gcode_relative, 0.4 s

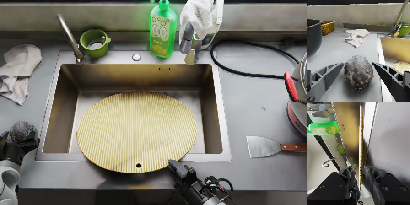R 206 -80 215, 74 53 -41, -49 0 -87, 21. L 322 421 209, 85 24 -47, 27 -96 0, 76. Camera 98 -30 922, 42 0 -91, 0 -100 0

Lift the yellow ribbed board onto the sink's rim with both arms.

T1 G91 G1 X0.0 Y0.0 Z0.0 A0.0 B0.0 C0.0 S21.0
T2 G91 G1 X-5.5 Y-1.1 Z4.4 A0.0 B0.0 C-0.2 S78.5
